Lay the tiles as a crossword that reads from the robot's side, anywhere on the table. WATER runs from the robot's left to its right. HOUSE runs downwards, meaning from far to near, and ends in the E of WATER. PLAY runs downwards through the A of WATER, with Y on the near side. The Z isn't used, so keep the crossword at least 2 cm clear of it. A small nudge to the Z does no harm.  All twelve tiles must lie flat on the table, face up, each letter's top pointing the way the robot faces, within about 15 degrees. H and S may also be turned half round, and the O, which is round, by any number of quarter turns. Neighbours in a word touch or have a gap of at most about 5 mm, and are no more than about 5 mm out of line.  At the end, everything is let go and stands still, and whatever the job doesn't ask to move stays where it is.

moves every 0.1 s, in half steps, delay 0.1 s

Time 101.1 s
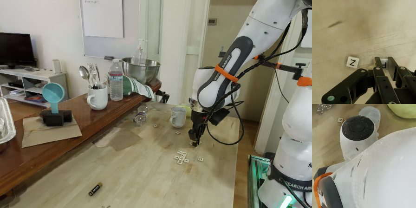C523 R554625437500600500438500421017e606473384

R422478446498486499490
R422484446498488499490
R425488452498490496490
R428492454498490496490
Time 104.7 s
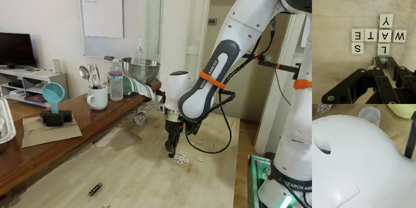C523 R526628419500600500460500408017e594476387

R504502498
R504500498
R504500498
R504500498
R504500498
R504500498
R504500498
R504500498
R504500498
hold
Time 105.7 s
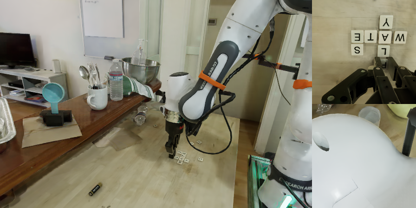C523 R526629419500600500460500408017e593476387

hold
hold
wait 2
R502496501500500500514
R502496501500500500514
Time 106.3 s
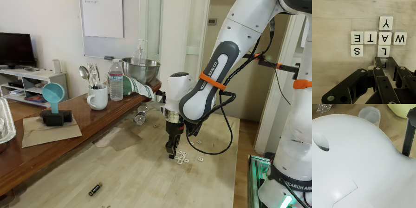C523 R527629419500600500460500408017e593476387

R502496501500500500514
R502496501500500500506
R502478501
R502460501
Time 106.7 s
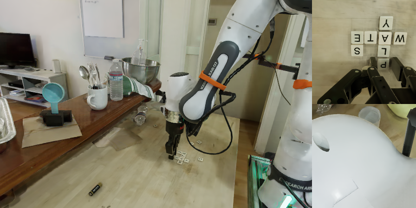C523 R527629419500600500460500408032e594476387

R484454518500508503500
R470454532500518503500
R454468550500524503500
R441482563499526502500
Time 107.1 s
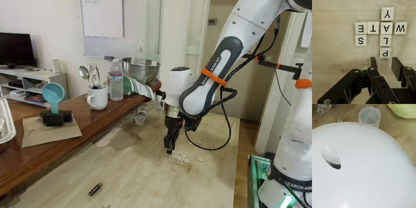C523 R524623422497600503456501410032e596475385

R437496570497524500500
R438508578497522500500
R440516585496522499500
R446520581497520497500
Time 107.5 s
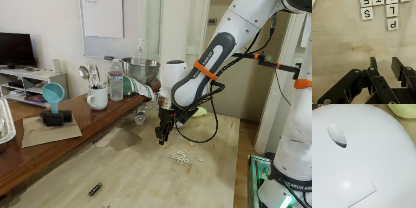C523 R516619432493600505446500416032e595476388

R451520585497522497500
R453520589498524499500
R462518575497520497500
R466518582500522497500
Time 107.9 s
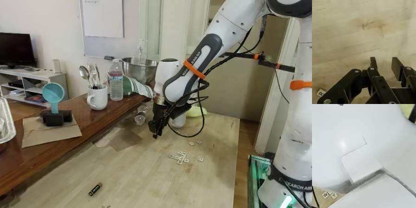C523 R510619444491599507437500423032e590479393

R470518587500524497500
R477518570500520497500
R480520575498520499500
R485520579498524499500
